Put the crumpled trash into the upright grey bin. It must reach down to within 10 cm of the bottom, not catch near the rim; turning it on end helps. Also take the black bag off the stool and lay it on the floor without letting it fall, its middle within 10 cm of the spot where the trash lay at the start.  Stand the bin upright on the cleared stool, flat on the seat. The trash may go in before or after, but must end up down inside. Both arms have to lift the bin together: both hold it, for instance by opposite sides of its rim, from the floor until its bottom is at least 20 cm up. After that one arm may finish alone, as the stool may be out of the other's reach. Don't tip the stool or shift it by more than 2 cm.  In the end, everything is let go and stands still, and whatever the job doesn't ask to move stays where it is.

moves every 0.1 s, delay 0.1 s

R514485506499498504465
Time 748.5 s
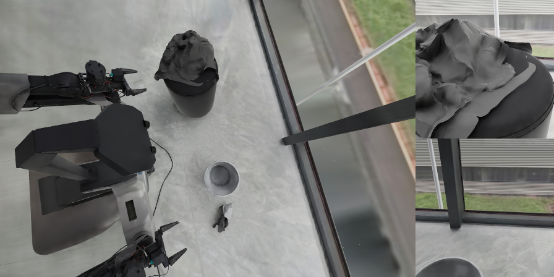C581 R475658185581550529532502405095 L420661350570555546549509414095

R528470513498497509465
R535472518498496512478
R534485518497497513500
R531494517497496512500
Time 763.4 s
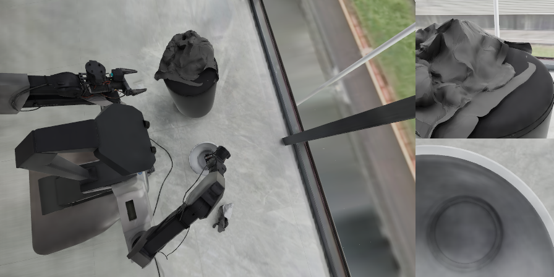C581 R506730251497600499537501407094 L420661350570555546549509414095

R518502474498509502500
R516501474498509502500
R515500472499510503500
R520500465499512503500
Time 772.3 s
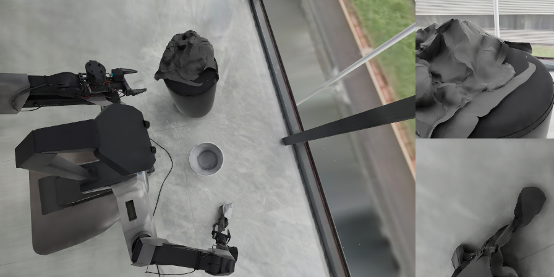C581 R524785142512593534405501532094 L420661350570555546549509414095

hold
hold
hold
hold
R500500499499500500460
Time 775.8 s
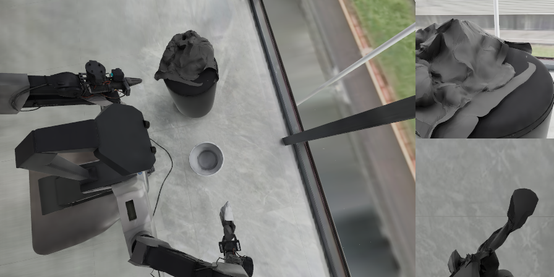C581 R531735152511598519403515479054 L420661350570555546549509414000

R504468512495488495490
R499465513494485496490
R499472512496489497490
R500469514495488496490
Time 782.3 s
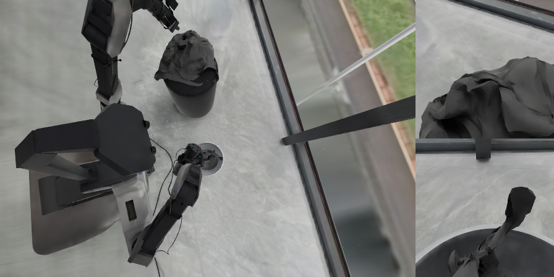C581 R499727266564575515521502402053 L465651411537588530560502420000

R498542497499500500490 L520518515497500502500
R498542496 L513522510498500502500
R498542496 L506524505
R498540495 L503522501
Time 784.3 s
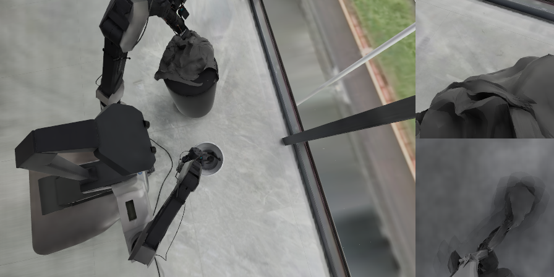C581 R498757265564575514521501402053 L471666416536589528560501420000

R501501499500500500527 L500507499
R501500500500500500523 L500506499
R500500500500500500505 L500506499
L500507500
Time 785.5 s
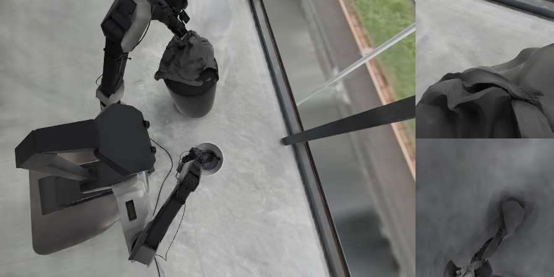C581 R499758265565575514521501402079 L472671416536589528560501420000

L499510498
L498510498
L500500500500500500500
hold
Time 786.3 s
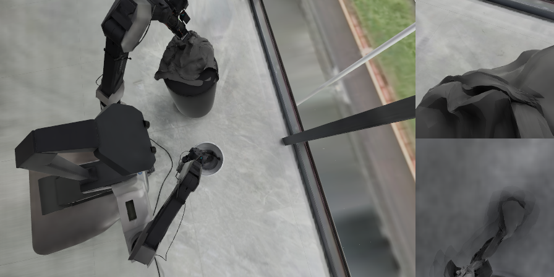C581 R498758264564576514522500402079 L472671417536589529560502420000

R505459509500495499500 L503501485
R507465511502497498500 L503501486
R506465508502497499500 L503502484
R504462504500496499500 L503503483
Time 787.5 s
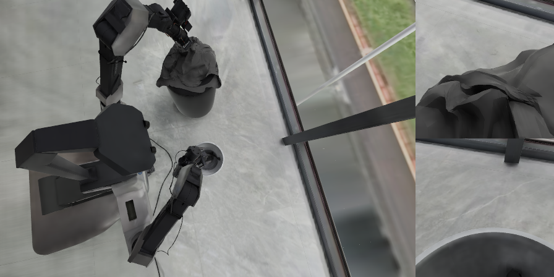C581 R499723268561575526543495410079 L475671406536588531561503420000

R496478516498481496500 L504503472
R498481520499482495500 L505503471
R497487522499482495500 L505503471
R497490522499482495500 L505503471
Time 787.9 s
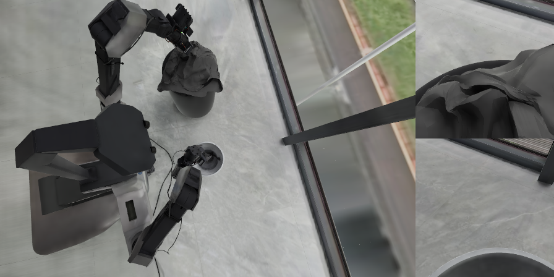C581 R497718274557573538565488425079 L476671399536588531561503421000

R497490523500482494500 L504503471
R498490523500482493500 L504504471498502500500
R497490522500483492500 L504504471498502500500
R497490521500483492500 L504504470497502501500
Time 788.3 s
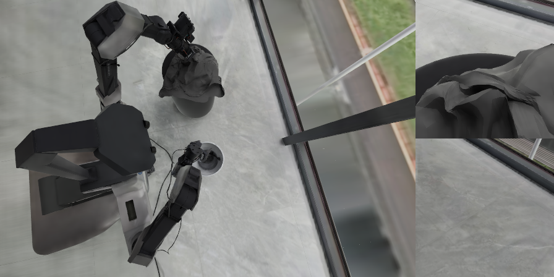C581 R495714284551569552583478448079 L478671390537587532561503421000

R496490521500483491500 L504504470497502501500
R496490520500484491500 L503504471497502501500
R495490520500484490500 L501504478497502501500
R494489519500484490500 L500504487497502501500
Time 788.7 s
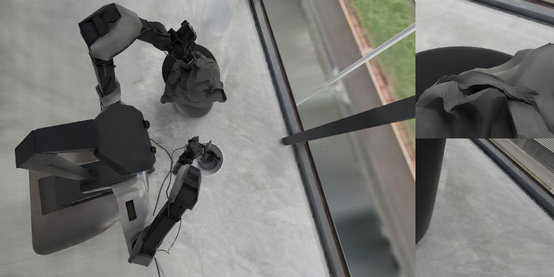C581 R494710290546563562589468467079 L480671383537587531561502421000

R494489519501484489500 L498504493
R495488519501484489500 L498504495
R495489518501485488500 L498504495
R495488517502485488500 L498503496
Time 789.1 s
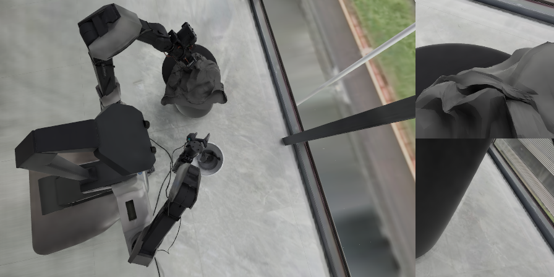C581 R491706298539556573587451491079 L480671382537588530561502420000

R493488516502486488500 L498503496
R494488516502486487500 L498503497
R493487516502486487500 L498502497
R494487515502487487500 L498502497
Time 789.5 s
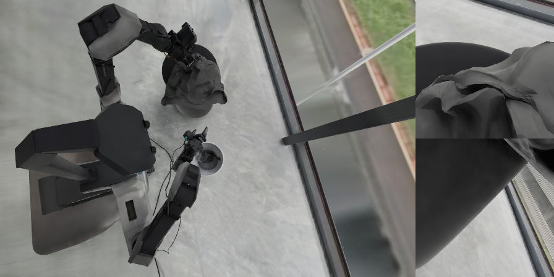C581 R488701304532547582576436507079 L480671381537588530560501420000

R494486515503487486500 L498502498
R494486514503487485500 L499502499
R493487513503488485500 L499502499
R493486513504489486500 L499502499
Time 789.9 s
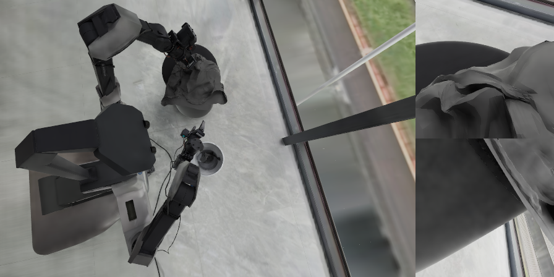C581 R486697309526540588561422517079 L480671381537588529560501420000

R492486513504489485500 L499502499
R493486512504489484500 L499502500
R492486511504489485500 L499502500
R493486511504490485500 L499502500
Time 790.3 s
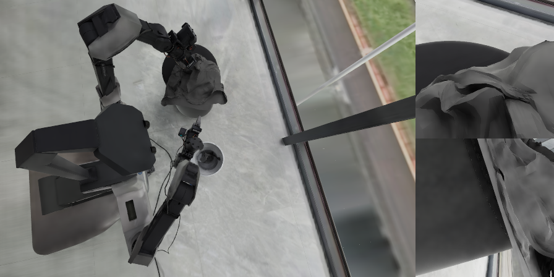C581 R483691313519530593539410521079 L480671381537588529560501420000

R496490507503494491500 L499502500
R496491506503495492500
R495491506503495490500
R495490506504495490500
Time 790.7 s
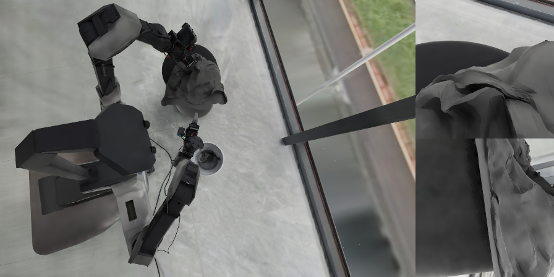C581 R481687316513523596520404520079 L480671381537588529560501420000

R496494504503497494500
R497496503502497495500
R497494504502496494500
R497493505502496493500
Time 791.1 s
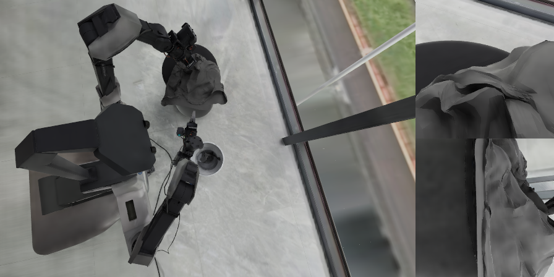C581 R480685317510518598510402517079 L480671381537588529560501420000

R497492504503497492500
R497494503502497494500
R497497502501498498500
R499498501
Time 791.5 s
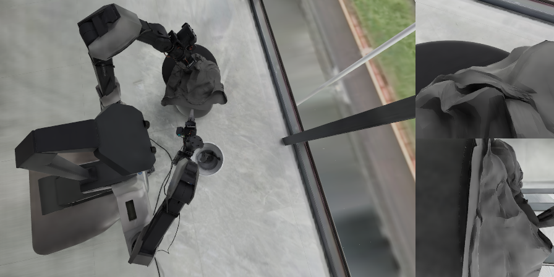C581 R479683318508515599501401515079 L480671381537588529560501420000

hold
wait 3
R503503515503501500500
R506507529505502499500
R503512528504502499500
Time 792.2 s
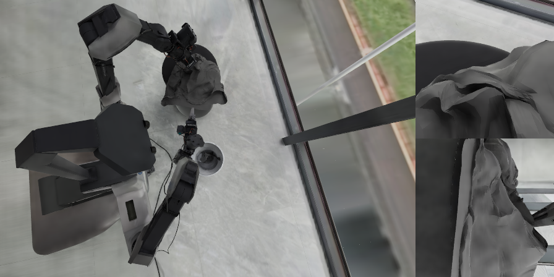C581 R481682322509512599501401512079 L480671381537588529560501420000

R499517528503501500500
R500515530503501501500
R502512529503501500500
R499511516
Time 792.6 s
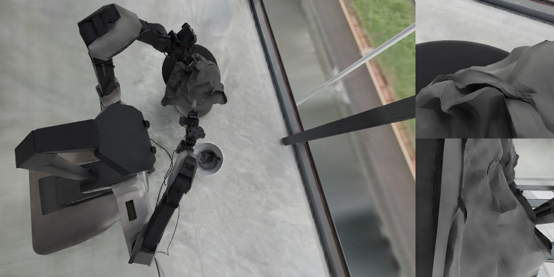C581 R483684335511505599500400505079 L480671381537588529560501420000

R498510513
R500506514500500501500
R501502515
R500504511
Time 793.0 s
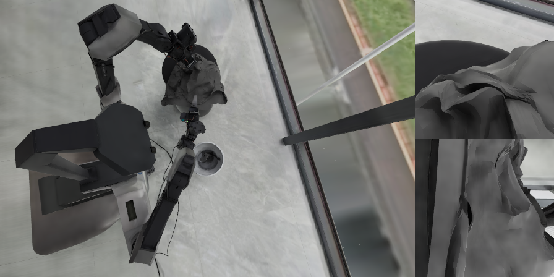C581 R483685340511504599500400504079 L480671381537588529560501420000

R499505509500500500500
R499505508
R499505508
R499505507501500500500
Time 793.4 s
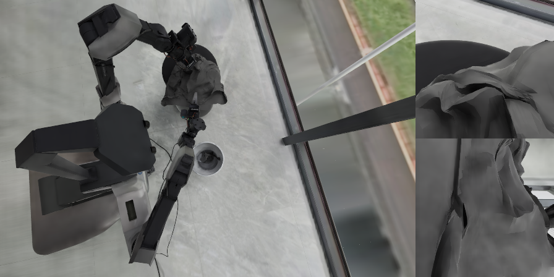C581 R483685343511503599500400503079 L480671381537588529560501420000

R500504507
R499505504
R497505502
R495503501
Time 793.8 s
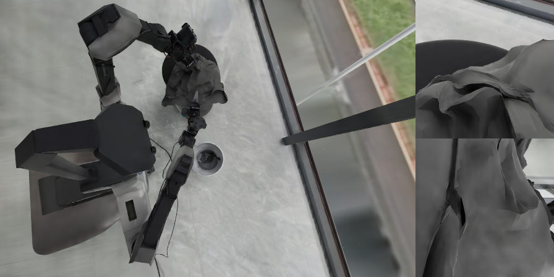C581 R484685345512502599499400502079 L480671381537588530560502420000

R496503501
R496503501
R496503501
R496502501
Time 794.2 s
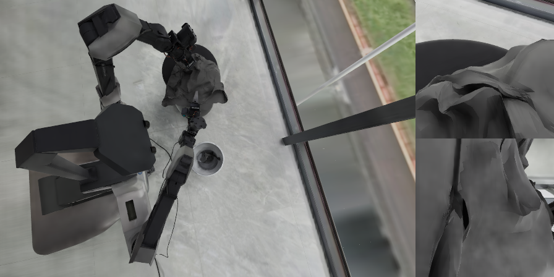C581 R484686345512502599499400502079 L480671381537588530560502420000

R496502501
R497500501
hold
hold
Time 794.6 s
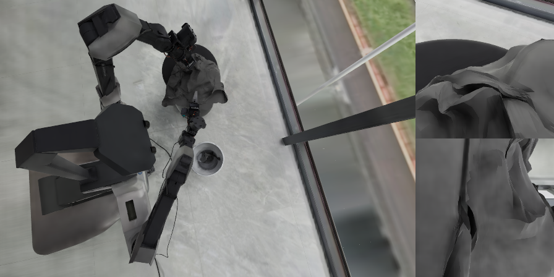C581 R483686346511503599500400503079 L480671381537588530560502420000

hold
R500499500500500500460
R500499500500500500460
R500499500500500500460
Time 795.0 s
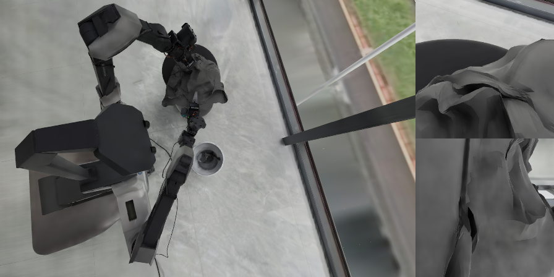C581 R483687346511503599500400503056 L480671381537588530560502420000

R500499500500500500460
R500500500500500500465
R499503500499500500479 L501501498
R499504500499500500479 L501500497
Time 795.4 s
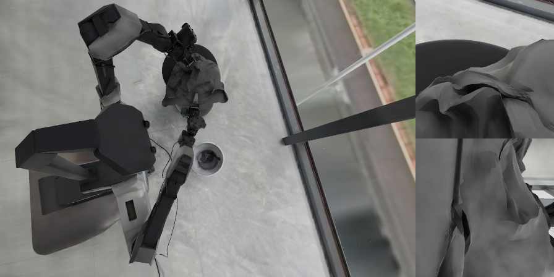C581 R483685346511501599500400501021 L480671381536588530561502421000

R499504500499500500479 L501500498
R499504500 L501500497
R499504499 L501500497
R499504499 L501500497
R500503500 L501500497
R500503500 L501500498
R499504500 L501500498
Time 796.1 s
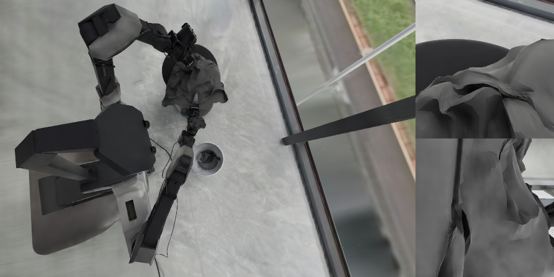C581 R483685346511501599500400501021 L480672381536588530561502421000

R499504500 L501500497
R499504499 L501500497
R499504499 L501485497
R500503500 L501470497
R500503500 L504468498
R501490494497503501490 L505459501502501496500
R504475487496506502490 L502450505504500496500
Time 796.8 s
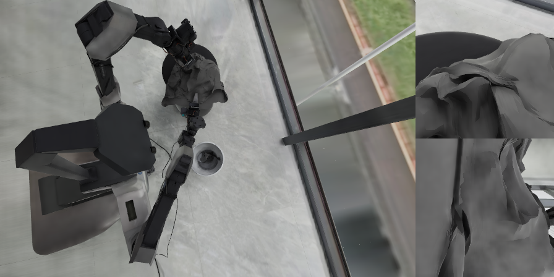C581 R483685346512501599500400501021 L478667378532592525560501420000

R511472477493511502490 L497447506505500494500
R520470470494514502490 L491450507506499493500
R521473473496513501490 L489460507506499494500
R526479473498511501490 L489463507506499494500
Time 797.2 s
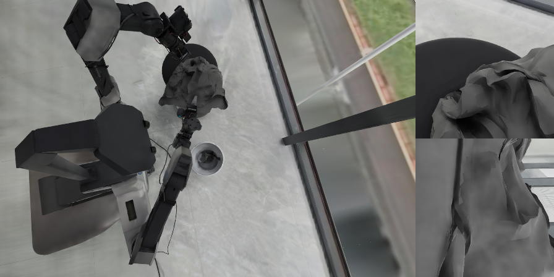C581 R484679338524512596504401511021 L474655377532592524559500419000

R530484471498511501490 L487465506505499495500
R533489468497511502490 L485464505505498495500
R529491476499508501490 L491470507506498495500
R531492476499509501490 L499478508507499495500
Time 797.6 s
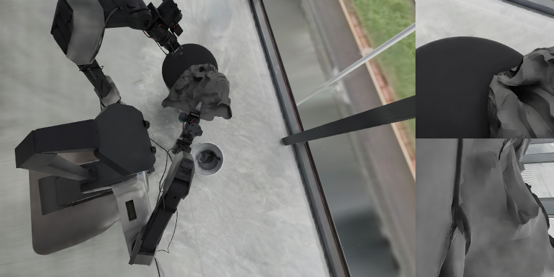C581 R491676328534517592509402515021 L467647375532592523559499419000

R533494472498510501490 L504484508506499495500
R533495469497510501490 L504487508505499496500
R530494475498509501490 L504488508505499496500
R527496478498508501490 L504488508505499496500
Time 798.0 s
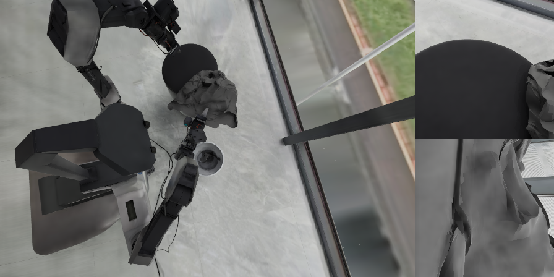C581 R499675320543521588513402517021 L466646375533591524559500420000

R523496480498506500490 L504488508505499496500
R521497482498506500490 L503490506504500497500
R520495484499506500490 L502494503503500498500
R517496487500505500490 L501497502
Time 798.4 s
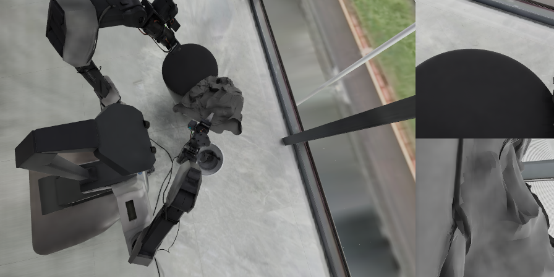C581 R505675313549525584516403520021 L467643377536589528560501420000

R515496489500504500490
R514497490500504500490
R513497490500504500490
R512497490500503500490
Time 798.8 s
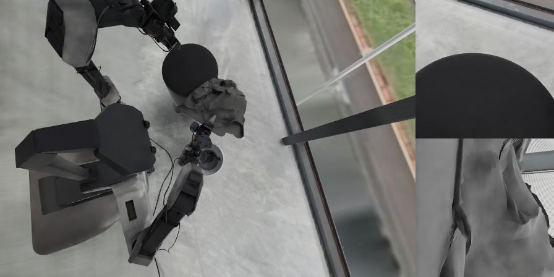C581 R507674311551526582517404520021 L467642377536589528560502420000

R513497490500503500490
R512497492500503499490
R509497494
R507498496
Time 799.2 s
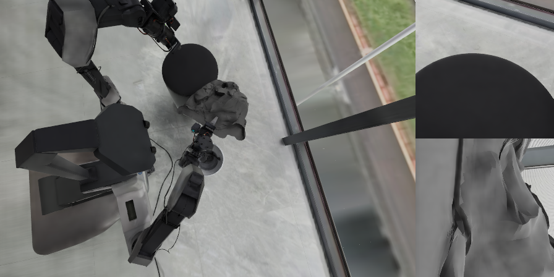C581 R509674309552527581518404521021 L467642378536589529560501420000

R507498497
R507497497
R507497497
R506498497
R504499498
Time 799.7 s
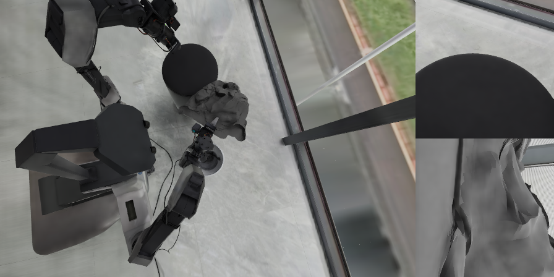C581 R510674308553527581518404521021 L467642378536589529560501420000

R502499499
hold
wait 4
R510499489499504501507 L500500500500500500540
R520497478498507502500 L500500500500500500540
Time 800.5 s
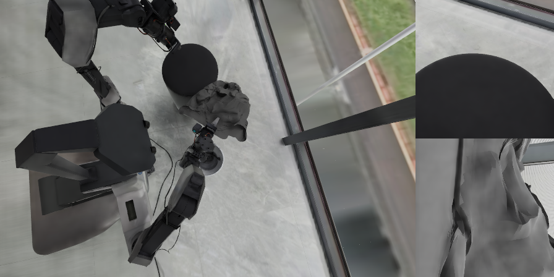C581 R511674308554527580518404520021 L467642378536589529560501420005

R528494470497510502500 L500500500500500500540
R521493478498507501500 L500500500500500500530
R520496478498507501500 L500500500500500500517
R521500473497508503500 L500500500500500500506
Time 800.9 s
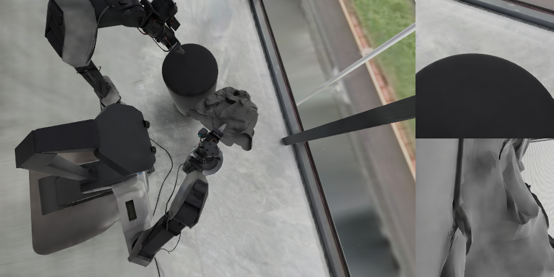C581 R520672298562530573522405521021 L467642378536589529560501420059

R525502468496510503500
R519499477498507502500
R518500477499507502500
R520503472497509503500
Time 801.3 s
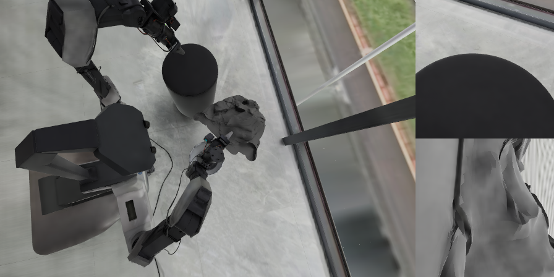C581 R527673290567534566527406522021 L467642378536589529560501420060

R524504466496511503500
R518501476498508502500
R517503476498508502500
R518506472498509503500
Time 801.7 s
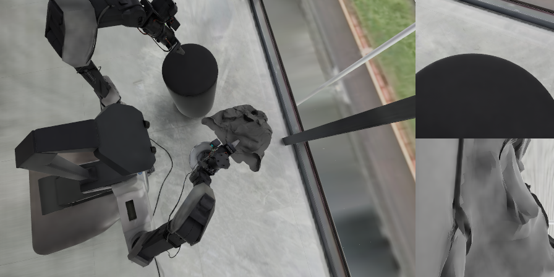C581 R535674279574539555533408521021 L467642378536589529560501420060

R521507466497511503500
R516505474498508502500
R514505475498508502500
R515509471498510503500
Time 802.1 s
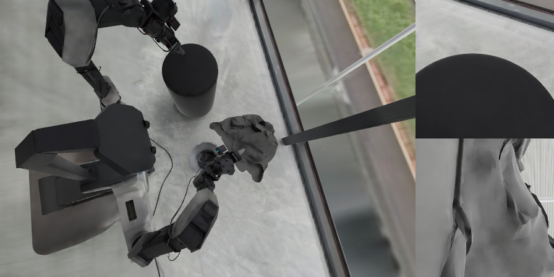C581 R541676270578542546538409519021 L467642378536589529560501420060

R519511465498512504500
R514508475498509503500
R513508474498509502500 L502503490500502500500
R513510471499510503500 L504506481500503500500
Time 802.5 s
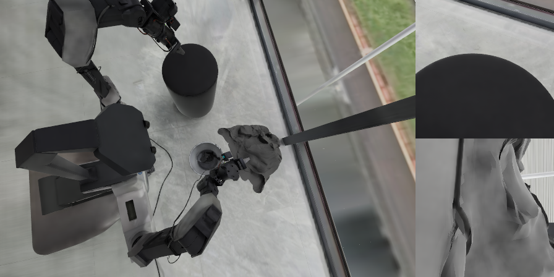C581 R547679260582546535544411516021 L467643377536589529560502420060

R516513464499513503500 L505507473499505499500
R512510474498509502500 L504504479499504499500
R509512475498509502500 L504504479499504499500
R509516470499511503500 L505506476500504499500
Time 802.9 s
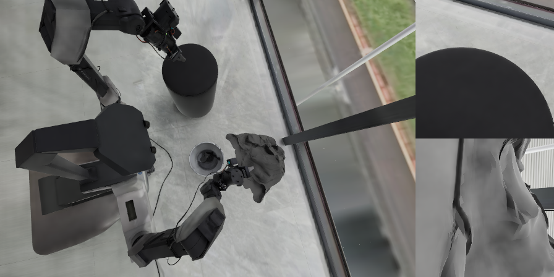C581 R552682249584549523548413510021 L469645371537589528557502418060

R511518464499513504500 L505508471499506499500
R507514475498509503500 L504505479499505499500
R504516476498509502500 L504505479499504499500
R502519472499511502500 L504506476500504499500
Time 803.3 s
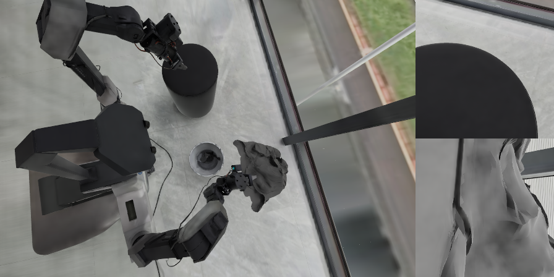C581 R556686238585551510551414502021 L470647363539588527554502416060

R502524465498513503500 L505508471499506500500
R499526464498514503500 L506508469498506500500
R496526465498514503500 L506508470499506499500
R493527467498513503500 L505509469499506499500
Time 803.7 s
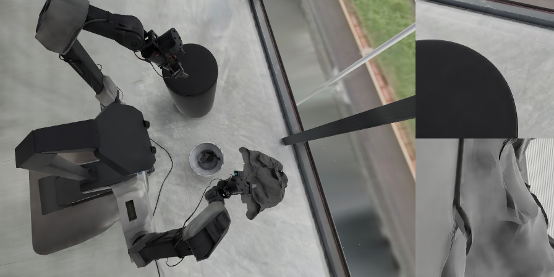C581 R556694225584553493553415493021 L472650353542587525550501413060

R490528468499513502500 L505510470499506500500
R486529469499513502500 L505511470499506501500
R483530470498513502500 L505512471499506501500
R488522480498508502500 L503509479499505501500
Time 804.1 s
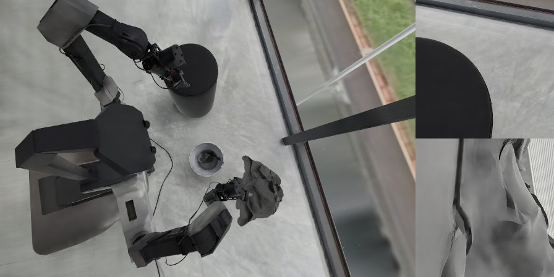C581 R553701215582554479552416484021 L474652344544587523546501411060

R486522482498507502500 L503509480500504500500
R482524479499510500500 L504511478500503500500
R477528476499511501500 L504514473499505501500
R482524483498507502500 L503511480500504501500
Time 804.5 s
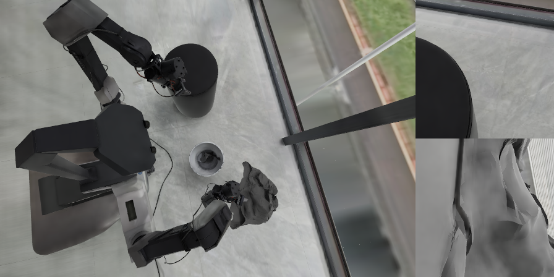C581 R548708207579553469548415478021 L476655337545587521542500409060

R481523484498507502500 L503512481500504501500
R478524482499509500500 L504513479500504501500
R474528478498510501500 L504516476500504501500
R480523484498507502500 L502513481500503501500
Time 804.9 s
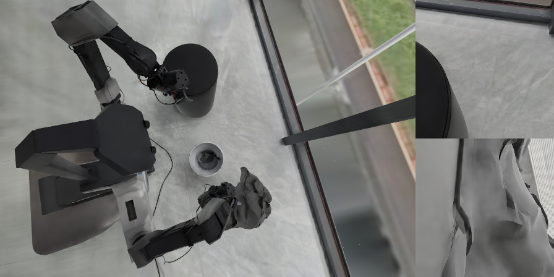C581 R542716200575552459545415473021 L477659330546586519538500408060

R480522485498507501500 L502514482500503501500
R477523482499509500500 L503516481
R473527479498510501500 L504519478500503501500
R479523484498506502500 L502515483501504501500
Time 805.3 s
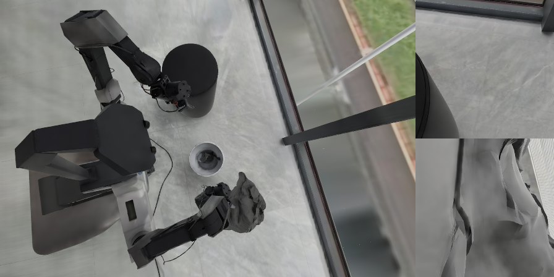C581 R535723194570551450540414468021 L479663324547586518536499407060

R479522485498506502500 L502516484501503501500
R476524481499509500500 L503518483
R473527478498510501500 L503522480500503501500
R479522483498507502500 L501517485500503502500
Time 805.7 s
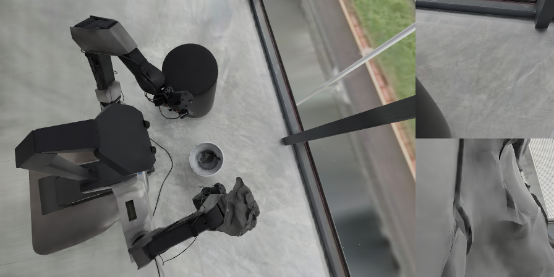C581 R528730188564550442535414464021 L481669318548586517534499406060

R480522485498507502500 L501518486501503502500
R478525483498509501500 L503520484
R476529481498510501500 L503524482
R481522486498506502500 L500519487
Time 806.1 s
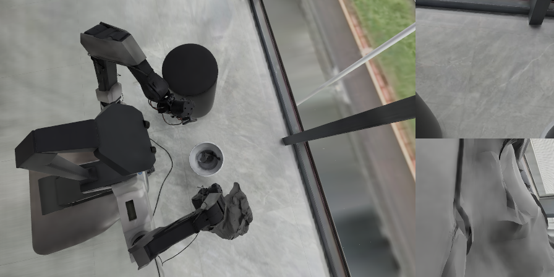C581 R520738182557550435530413460021 L483675313549586516532499405060

R483523488498506502500 L501520488501502501500
R482528488499509500500 L503523486
R482532487499510500500 L503527485
R482537489498509502500 L502530485501502502500
